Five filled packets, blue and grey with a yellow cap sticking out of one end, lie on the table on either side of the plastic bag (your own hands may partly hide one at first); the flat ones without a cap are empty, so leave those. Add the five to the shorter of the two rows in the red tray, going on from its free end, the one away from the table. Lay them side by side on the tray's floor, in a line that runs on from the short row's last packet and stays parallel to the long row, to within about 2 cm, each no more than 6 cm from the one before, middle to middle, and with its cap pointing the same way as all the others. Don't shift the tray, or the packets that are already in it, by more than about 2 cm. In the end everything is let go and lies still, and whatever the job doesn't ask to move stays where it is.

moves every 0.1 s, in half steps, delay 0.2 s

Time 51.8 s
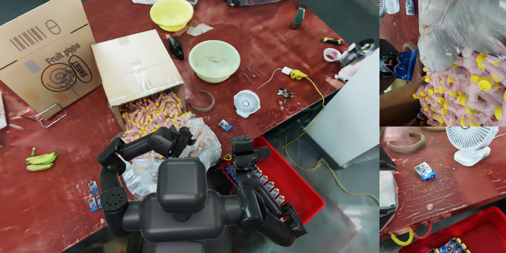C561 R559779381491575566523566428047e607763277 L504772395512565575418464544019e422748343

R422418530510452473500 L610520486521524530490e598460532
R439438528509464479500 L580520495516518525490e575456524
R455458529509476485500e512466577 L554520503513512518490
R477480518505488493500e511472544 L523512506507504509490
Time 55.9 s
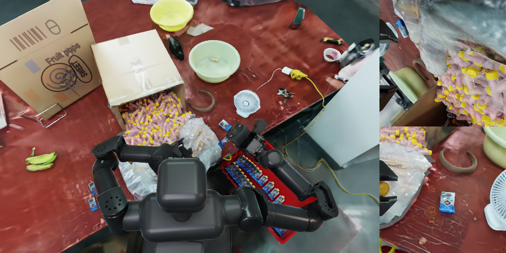C561 R561775385464578552570559460019e626735284 L492771376520554582439442554059e408739342

R603562442486486500490 L467498491
R603562442486488500490 L490498498
R601564440484488497490
R601564440483490495490
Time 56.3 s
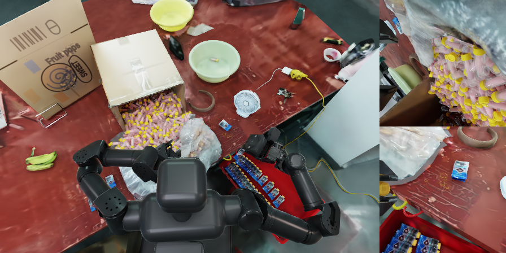C561 R580788372457582538575556464019e624736274 L484770373521555581439443554059e396735336

R597562439483494493490
R595560439483496491490
R593560438483498491490
R593562438484502489490 Le494488501
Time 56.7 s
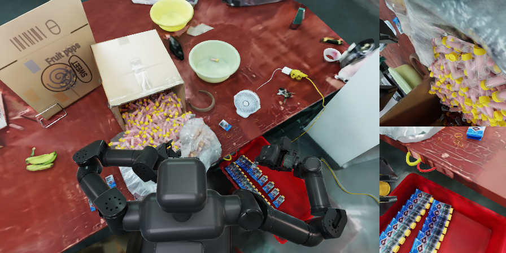C561 R599801358458587525580548463019e625735272 L484770373521555581439443554059e396735336

R593560438482506489490 Le494486501
R589558438482508489490e506482501
R590560436480512487490e510474502
R591562430478514484490
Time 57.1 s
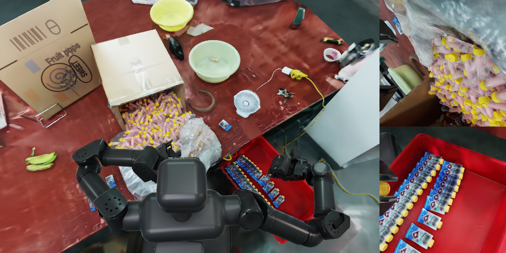C561 R618814345465593514582538456019e625734272 L484770373521555581439443555059e395734336

R589564427476518486490
R587564429476522486490
R586568431476526484490
R582572430476528484490e508488536
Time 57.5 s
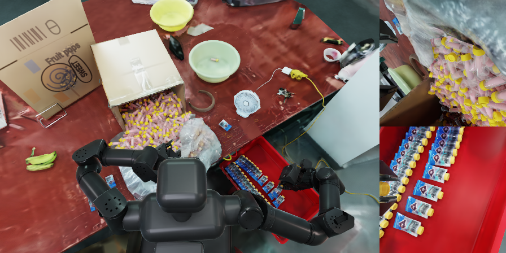C561 R636826331476597502578521441019e626731275 L484770373521555581439443555059e395734336

R575580437476528486490e506498552 Le494486501
R570590434474528486490 Le494486501
R541590462485518491490
R514586498496508497490
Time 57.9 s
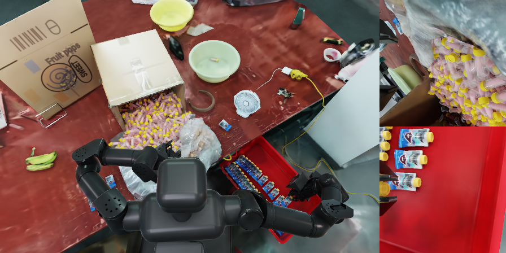C561 R651843317485598489565501424019e626734283 L484770373521555581439443555059e395733337

R499568516
R494550521
R499530518
R498520512
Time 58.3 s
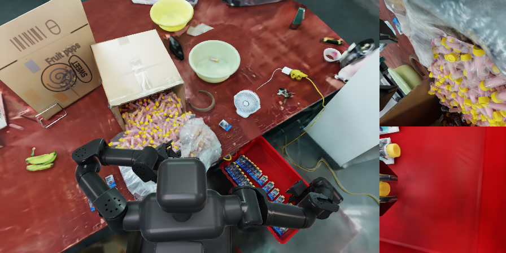C561 R654857315486598487563499422019e622744291 L484770373521555581439443555059e395732337

R501510508502500498514
R499504504500500500513
R498502502500500500510 Le496488499
R499502504 Le496488499
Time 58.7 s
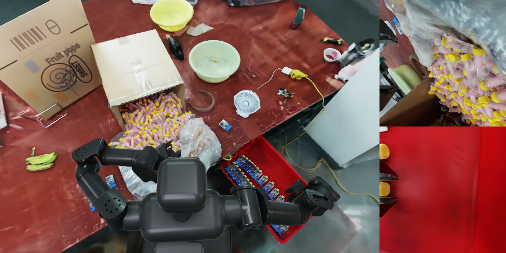C561 R653860316485598488563499422028e620747295 L484770373521555581439443555059e395732337

hold
hold
hold
hold
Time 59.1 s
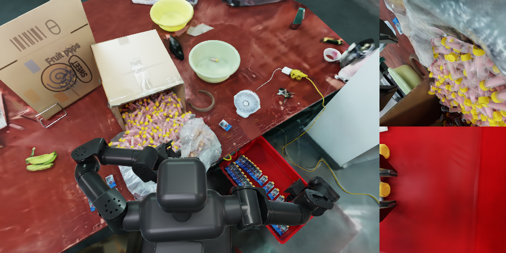C561 R653860316486598488563499422031e620747295 L484770373521555581439443555059e395731337

hold
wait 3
R500472500
R500446500
R504428499504502503529
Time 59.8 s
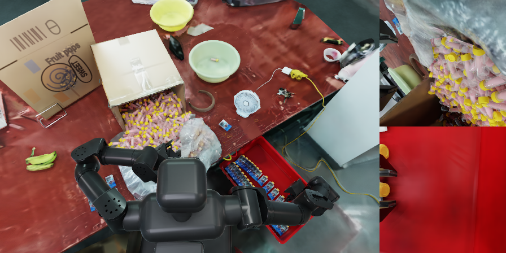C561 R652858317485598488562500422031e621745292 L484770373521555581439443555059e395731337

R501426496507504505529
R498428498513510508520
R494432501516514513506
R491430503520520515500
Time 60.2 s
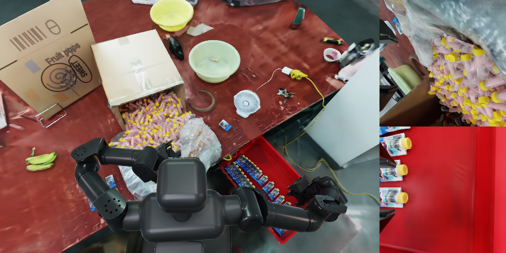C561 R651843320480598498558510419059e626735283 L484770373521555581439443555059e395731337

R488424512525524518500
R490438511524520516500
R494452511520516513500
R496474510511510508500
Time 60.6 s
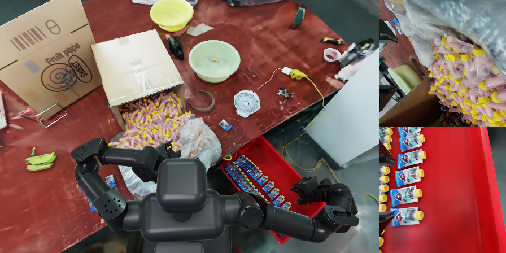C561 R649830323469594517543529415060e627728274 L484770373521555581439443555059e395731337

R502492502
hold
hold
hold
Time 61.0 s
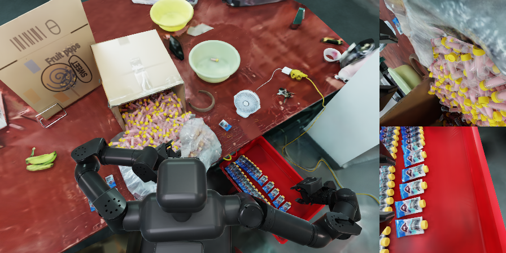C561 R648826324467592523539535415060e626728270 L484770373521555581439443555059e395731337

hold
hold
hold
hold
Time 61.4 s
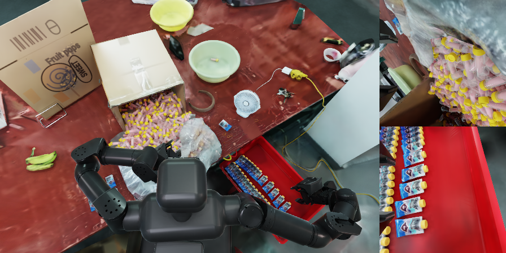C561 R648826324467592523538535415060e626728270 L484770373521555581439443555059e395731337

hold
hold
hold
hold
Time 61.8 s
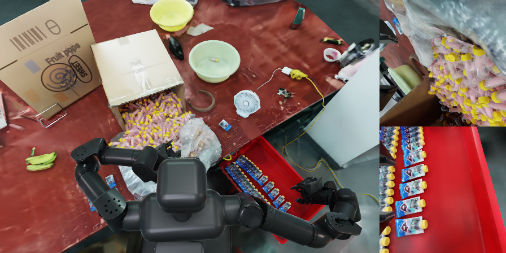C561 R648826324467592523538535415060e626728270 L484770373521555581439443555059e395731337

hold
hold
hold
hold
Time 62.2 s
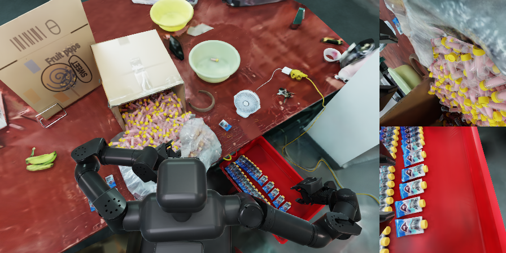C561 R648826324467592523538535415060e626728270 L484770373521555581439443555059e395731337

done
